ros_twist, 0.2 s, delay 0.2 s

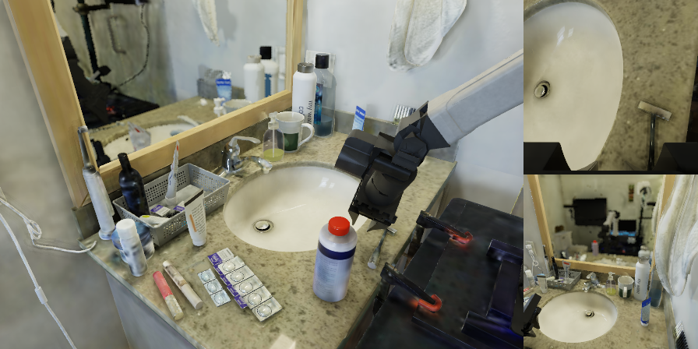R 305 14 52, 33 -50 -80, -94 -24 -24, 28. Camera 122 578 495, 53 -68 -50, -79 -61 -1

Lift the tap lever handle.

twist: {linear: {x: 0.118, y: -0.033, z: 0.011}, angular: {x: -0.41, y: -0.22, z: 0.56}}
gripper: {position: 0.028}
